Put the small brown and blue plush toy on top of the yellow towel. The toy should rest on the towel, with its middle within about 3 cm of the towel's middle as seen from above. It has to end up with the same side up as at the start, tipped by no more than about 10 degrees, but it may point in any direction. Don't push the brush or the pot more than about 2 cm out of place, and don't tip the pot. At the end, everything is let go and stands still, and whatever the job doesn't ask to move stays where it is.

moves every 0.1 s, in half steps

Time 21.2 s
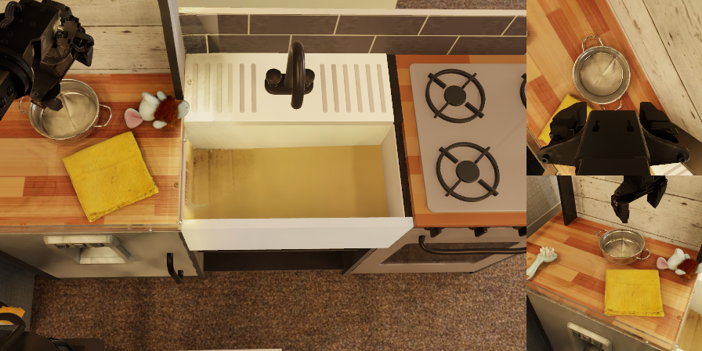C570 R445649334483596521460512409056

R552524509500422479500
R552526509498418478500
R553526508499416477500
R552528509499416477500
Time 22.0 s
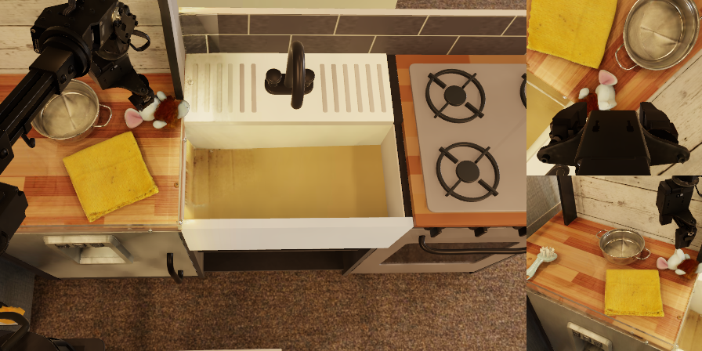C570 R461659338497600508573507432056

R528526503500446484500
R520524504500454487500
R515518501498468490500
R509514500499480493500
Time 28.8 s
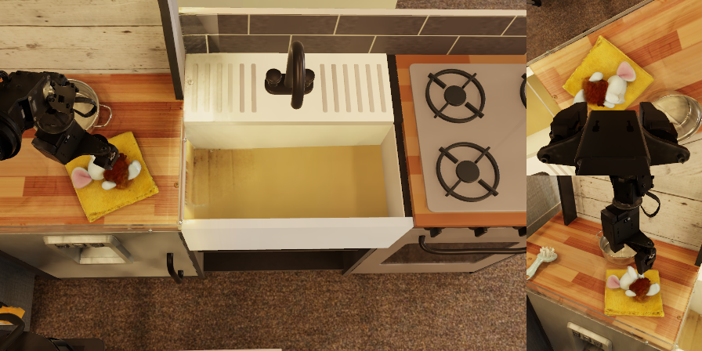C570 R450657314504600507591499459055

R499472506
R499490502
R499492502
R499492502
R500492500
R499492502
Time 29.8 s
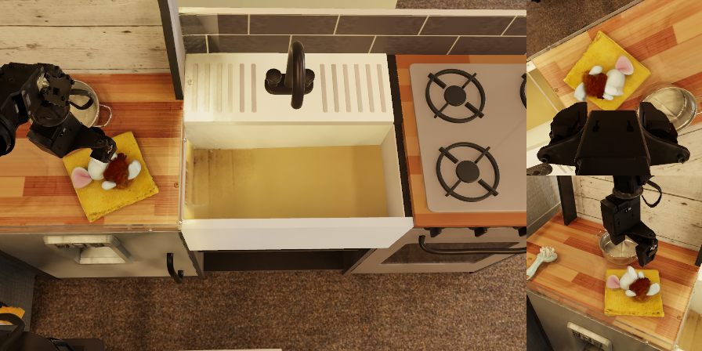C570 R450655315505600508591499459055

hold
hold
hold
hold
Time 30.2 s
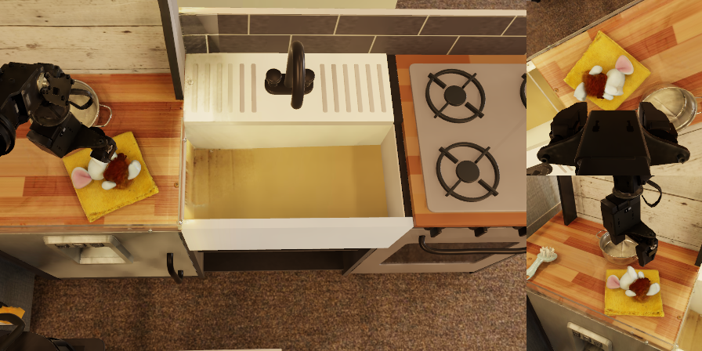C570 R450655315505600508591499459055

hold
hold
hold
hold
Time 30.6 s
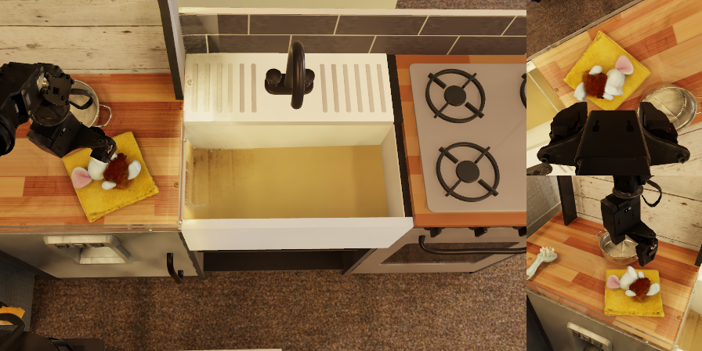C570 R450655315505600508591499459055

hold
hold
hold
hold
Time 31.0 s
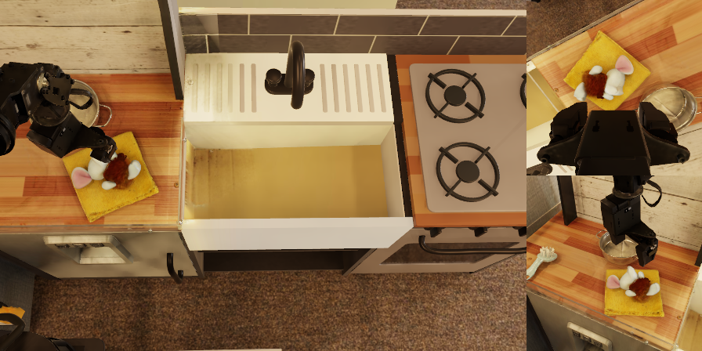C570 R450655315505600508591499459055

done
